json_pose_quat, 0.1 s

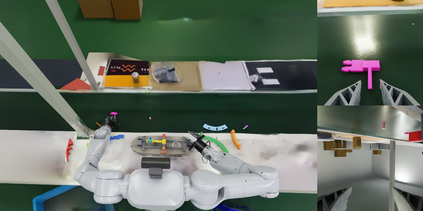R 375 -177 160, 70 70 -14, -71 70 1, 45. L 570 378 13, 87 -6 -49, -7 -100 0, 21. Camera -124 -32 1317, 53 4 -85, 3 -100 -2
{"right": {"position": [0.375, -0.177, 0.160], "rotation": [0.603, -0.288, 0.699, 0.255], "gripper": 0.045}, "left": {"position": [0.570, 0.378, 0.013], "rotation": [0.019, 0.864, -0.031, 0.503], "gripper": 0.021}}

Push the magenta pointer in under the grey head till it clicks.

{"left": {"position": [0.578, 0.377, 0.010], "rotation": [0.019, 0.863, -0.030, 0.503]}}
